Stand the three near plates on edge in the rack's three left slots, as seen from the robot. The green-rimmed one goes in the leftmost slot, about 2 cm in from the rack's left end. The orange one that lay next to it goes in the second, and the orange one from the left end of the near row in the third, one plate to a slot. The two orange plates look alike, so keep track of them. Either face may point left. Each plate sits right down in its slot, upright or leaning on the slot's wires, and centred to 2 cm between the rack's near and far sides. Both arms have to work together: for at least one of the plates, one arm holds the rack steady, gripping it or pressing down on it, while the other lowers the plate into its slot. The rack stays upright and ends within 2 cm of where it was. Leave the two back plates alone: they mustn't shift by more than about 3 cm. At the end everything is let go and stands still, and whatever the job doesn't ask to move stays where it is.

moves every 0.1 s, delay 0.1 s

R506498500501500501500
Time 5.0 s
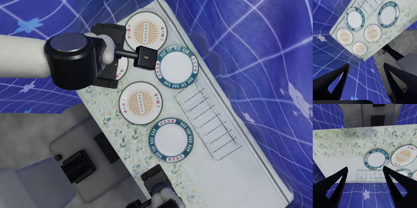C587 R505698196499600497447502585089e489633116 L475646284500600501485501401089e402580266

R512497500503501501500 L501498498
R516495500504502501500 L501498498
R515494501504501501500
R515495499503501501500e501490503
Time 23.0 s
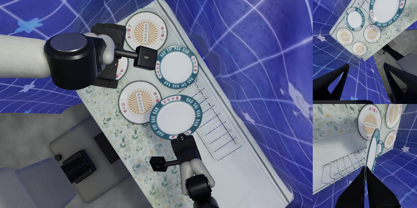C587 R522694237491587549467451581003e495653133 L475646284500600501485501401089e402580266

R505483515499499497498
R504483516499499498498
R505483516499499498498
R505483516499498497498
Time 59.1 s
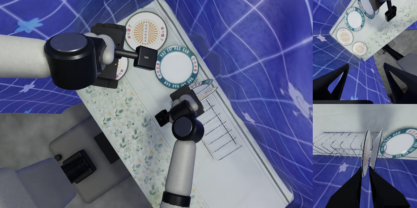C587 R532705262534594506450513586018e499630176 L475646284500600501485501401089e402580266

R492491492
R493490492
R496493494
R495500494503502502500
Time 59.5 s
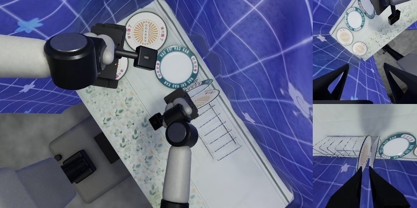C587 R528702259534594506450512586018e500628172 L475646284500600501485501401089e402580266

R491504494507503504500
R488508493509503505500
R491509493506503504500
R491509493506503504506
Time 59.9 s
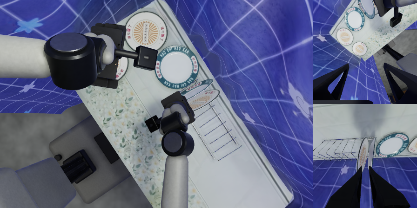C587 R525702258531594514453503588018e501628166 L475646284500600501485501401089e402580266

R489507496507502504506
R487509495507502504500
R488510495507503504500
R492507496505502503500
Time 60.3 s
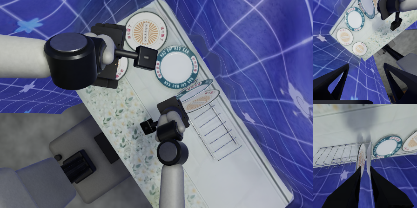C587 R520705257526594523456491589023e501630160 L475646284500600501485501401089e402580266

R492506497504502502500
R490506498505502502500
R485508498506501503500
R486509497506502504500
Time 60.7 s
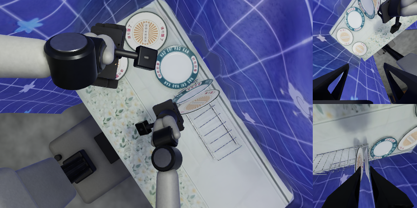C587 R516707256523593529459482590023e501632156 L475646284500600501485501401089e402580266

R488509497506502503500
R490507498505502502500e499510490
R489507498504501502506e499511491
R487507499504502503506
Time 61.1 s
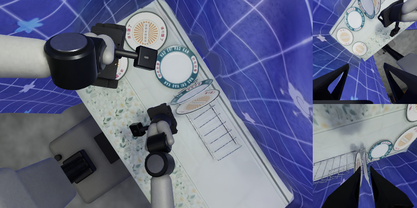C587 R511710255520591536462474589024e500635152 L475646284500600501485501401089e402580266

R488505501505502503500
R487506501505501502500
R486508499504501502500
R485508499504502503500
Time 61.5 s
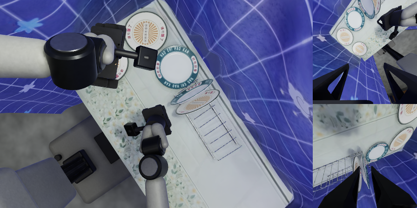C587 R506711256518589541465466588028e499638150 L475646284500600501485501401089e402580266

R487507500505502503500
R487507500505501502500
R486508500504501502500
R485506501504501502500
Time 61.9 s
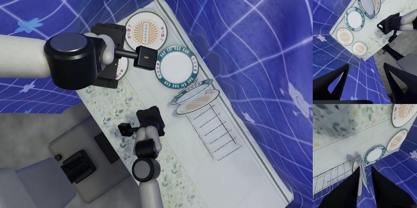C587 R501714256516587547469459586028e499641148 L475646284500600501485501401089e402580266

R485506502504501502500
R485506501504501502500
R485507501504501502500
R485506502504501502500
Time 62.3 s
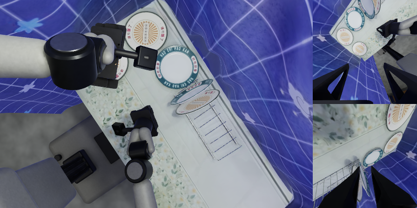C587 R495716257515584552471454584028e498644147 L475646284500600501485501401089e402580266

R487506502504501502500
R486505503504501502506
R485505503504501502506
R483505504504501503500
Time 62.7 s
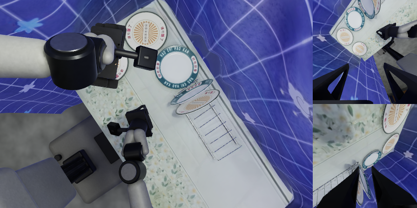C587 R491718257514582555475449582032e497647146 L475646284500600501485501401089e402580266

R483505505504500503500
R483505505504500502500
R483505505504501502500
R482504505504501502500
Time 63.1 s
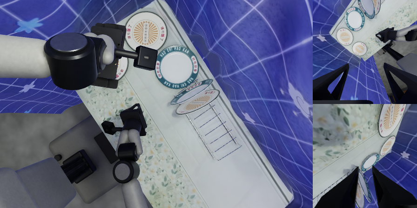C587 R485720259513579559477444580033e496651147 L475646284500600501485501401089e402580266

R484504505504500502500
R485504505504500502500
R485504505504501502500
R484505505504501502500
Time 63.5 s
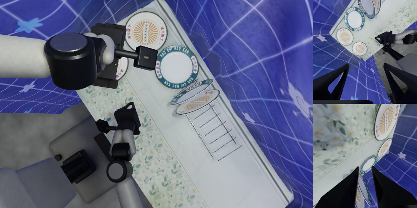C587 R480722260512577563480439577033e494655147 L475646284500600501485501401089e402580266

R483505505504501502500
R484505506504501502500
R484505506504500502500
R485506505504500502500
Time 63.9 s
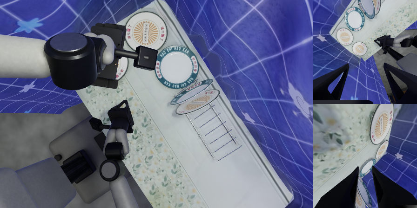C587 R474723262511573567483435574033e492660148 L475646284500600501485501401089e402580266

R486505504503501502500e492515501
R486506505503501502500e492516501
R486506506504501502500
R487505507504501502500
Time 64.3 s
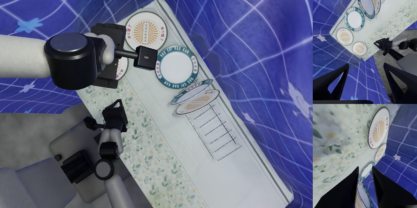C587 R468725264509570570486431571033e490665149 L475646284500600501485501401089e402580266

R487505507504501502500
R485505507504501502500
R484506506504501502500
R485506506504501502500
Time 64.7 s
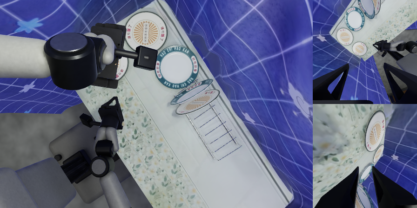C587 R464727266509567574489427567033e487670150 L475646284500600501485501401089e402580266

R486505506504501502500
R487505507504501502500
R487506508504501502500
R486507508505501502500
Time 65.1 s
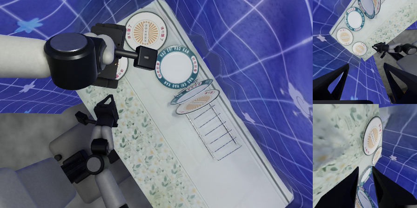C587 R459729269509563577492423563033e484675152 L475646284500600501485501401089e402580266

R486506508505501502500
R486506508504501502500
R488505508504501502500
R489504507504501502500
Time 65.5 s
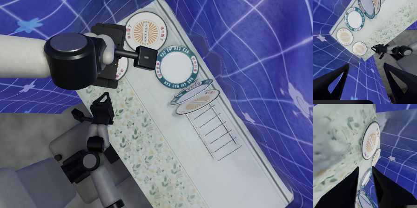C587 R454732272509558581496419559033e480680154 L475646284500600501485501401089e402580266

R491504507504501502500
R493503505503501501500
R496503506503501501500
R499503507504501501500
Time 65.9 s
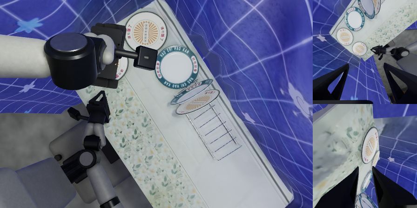C587 R450734273508555583498417556033e476683155 L475646284500600501485501401089e402580266

R499504507503501501500
R498504506503501501500
R497503506503501501500
R498504505
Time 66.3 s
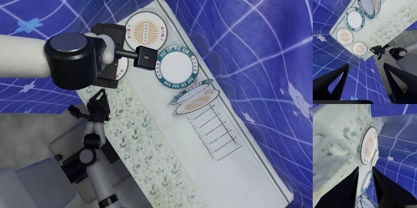C587 R450735275509552585500414552033e474685156 L475646284500600501485501401089e402580266

R498503505502500501500
R499502506503501501500
R499503505
R497503505502500502500
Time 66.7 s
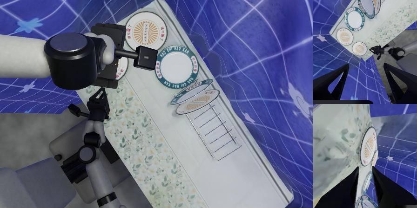C587 R450737277510549586502413550033e472687157 L475646284500600501485501401089e402580266

R499502505
R499503505502501501500
R498504505502501501500
R498503505502501501500
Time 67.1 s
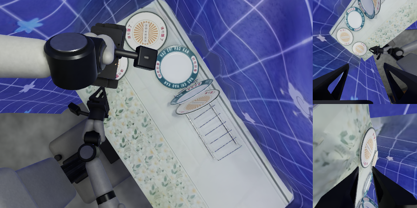C587 R449738278509548587503412547033e471688158 L475646284500600501485501401089e402580266

R499502505502501501500
R499502504
R499501503
R500500502
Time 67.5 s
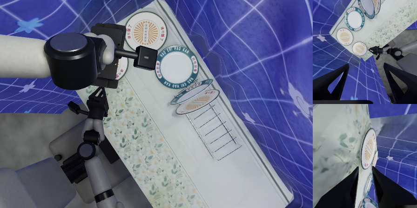C587 R448739279510546588504411546033e469689159 L475646284500600501485501401089e402580266

R501499502
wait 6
R500504503
R499507506
R498507507
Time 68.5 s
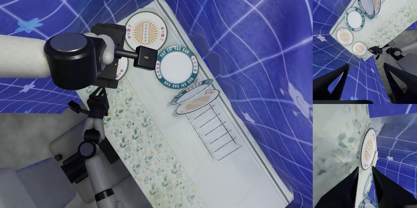C587 R449740280510546588504411546033e468690160 L475646284500600501485501401089e402580266

R497505506
R498505506
R499503503
R499501504
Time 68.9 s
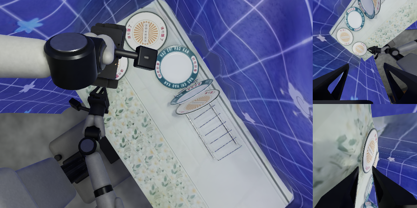C587 R449742283510546588504411546033e467691162 L475646284500600501485501401089e402580266

R500501505
R500501506
R500501505
R499500505
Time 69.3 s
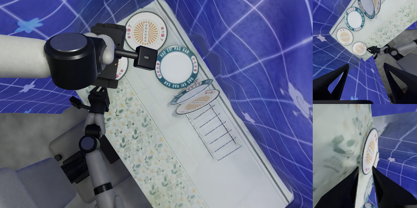C587 R449743285510546588504411546033e466691164 L475646284500600501485501401089e402580266

R500500505
R500500505
R500501504
R499501504
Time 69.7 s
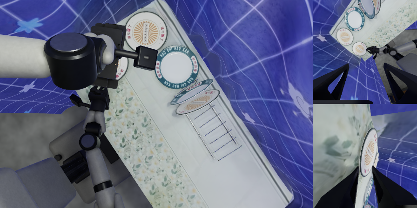C587 R449743287510546588504411545033e466691166 L475646284500600501485501401089e402580266

R499501503
R500500503
R500500504
R500500505
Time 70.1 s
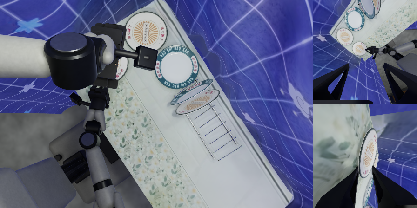C587 R449743288510546588504411545033e465691167 L475646284500600501485501401089e402580266

R500500505
R500500503501500501467
R500500501501500501467
R499500500500500500482
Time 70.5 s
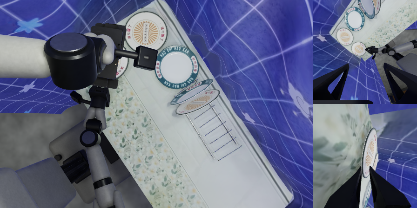C587 R449743289510545589505411545012e465692168 L475646284500600501485501401089e402580266

hold
hold
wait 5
R502497498 L504505500500500500491
R505493496 L509509499500500500491
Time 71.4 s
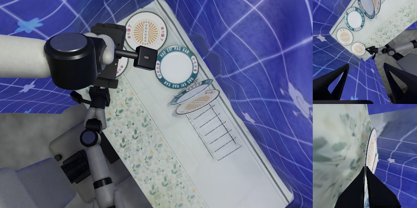C587 R449743290510545589505411545004e465691168 L475646284500600501485501401087e402580266

R507490494 L511511497499500500494
R508490493 L511512497e514498491
R509490494 L512511498e514496487
R508490494 L512508498
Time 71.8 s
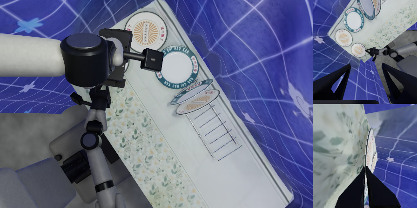C587 R451739288509545589505411545003e467690165 L478651284499600500485500401080e406581265

R508490494 L515506496
R507491495 L511508497499499499500
R508491494499499499498 L511509498498498499491e512501494
R509490493498499498498 L510510498497497499491e513501493
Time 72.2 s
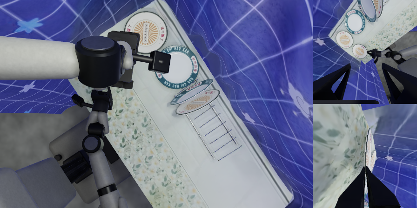C587 R453736286509546588505411546003e470689163 L483653283500600500486500401078e411581264

R511488493497499498498 L510510498497496499495
R511489493497499498498 L513508497496496498500
R512489492497498498498 L512510497496497499500
R511490492497498498498 L510512497496497500500
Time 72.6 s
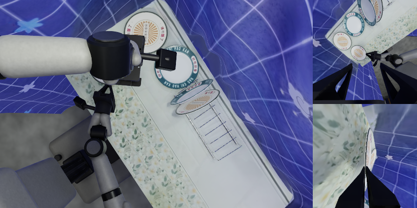C587 R457732283509550586503413550003e475685160 L486657283502600496491496400071e415583263

R511490492497498498498 L511511496496496499500e513504495
R507492494 L509508497497497499500e510502494
R506491494498498498498 L507507499498498499491
R507491493496498498498 L510506498497497498491
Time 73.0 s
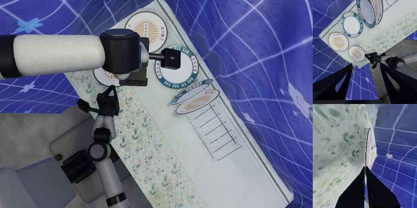C587 R460729280508553584500416554003e479681157 L489661282502600491496491400069e419585262

R509487493496498498498 L511508498497496498495
R510487493497498497498 L509511498496497499500
R509489492496498497498 L510509497496497499500
R508490491496498498498 L510508498496496499500e511505496
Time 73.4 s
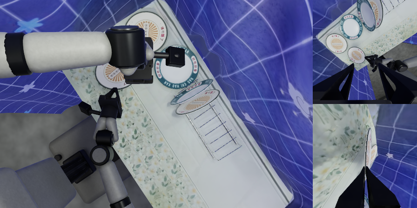C587 R464725277508558581497419559003e483677155 L492664282505599488501488401062e422587263

R509488492496498498498 L510509496496496499500e511505495
R509488493497498498498 L509510496497497499500
R508489493497498498498 L510508497496497499491
R508489492497498498498 L508509499496497499491
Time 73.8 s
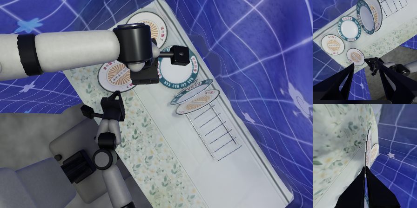C587 R467722274508563577494423563003e487672153 L496667281507598484506483402060e425590262

R509488492496498498498 L508509498496497499494
R509488492496498498498 L508509497496496499500
R509487492497498497498 L509509496497496499500
R509487492497498497498 L509509497497496499500
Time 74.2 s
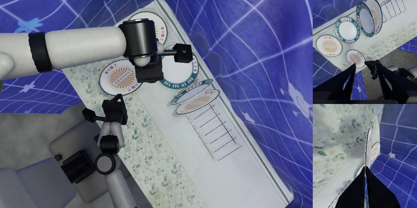C587 R469718270507567574490427568003e490666151 L499671281509597479510479403053e428593263

R509487492497498498498e505489491 L509509497496497499500
R509488492497498498498e504489491 L509509498496497499500
R510488492497499498498 L508509498496497499491
R509488492497499498498 L507509497496496499491
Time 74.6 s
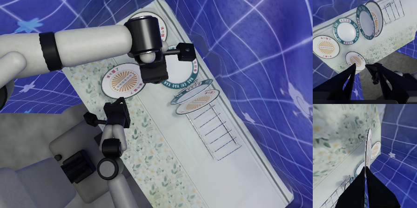C587 R471714267507571570487431571003e492662148 L502674281511596476514475404051e431596263

R510485493498499498498 L507509496496496498495
R510485493498499498498 L508509498497496498500
R510486493497499498498 L508508499497496499500e508507496
R510486493497498498498 L508508499496496499500e509508495
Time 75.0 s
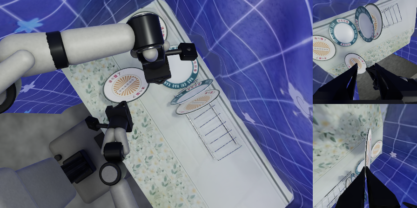C587 R474710263507574567485435574003e494657145 L504677280514595472519470407044e433599264

R510486493497498497498 L508509496496497499500
R511486493497499497498 L508509496496497499500
R509486493497499498498 L507510497496497499491
R509485493498499498498e505476496 L507509497496496499491
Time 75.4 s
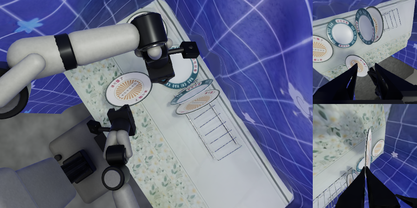C587 R477706260507578562481439577003e495651143 L507681280516594469523466409042e436602263

R509485493498499498498e505475496 L508508497496496498495
R509485492498498497498 L507508498496496498500
R508486492497498497498 L507508498496496499500
R508486492497498498498 L507508498497496499500
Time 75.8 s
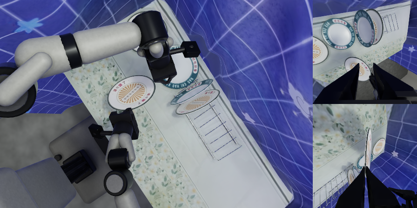C587 R479702257507580559478443580003e497643142 L509684280520592465527460412035e437606263

R510485494498499498498 L507509497497497499500
R509485493498499498498e501476497 L506509498496497499500
R508486492497499498498e501474497 L506509499496496499495
R509485493497498497498 L505509499497497499495
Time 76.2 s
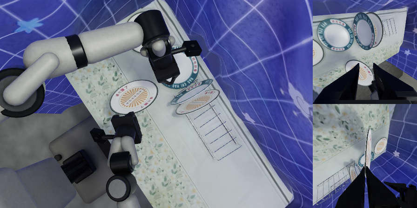C587 R482697253508583555476448582003e497637140 L512687279523590462531456416034e439609263

R509486493497498497498 L505509498497497499500
R508486493497499498498 L506508497496496499500
R509485493498499497498 L506508498496496499500
R508485493498499498498e497475497 L505508498496496499500
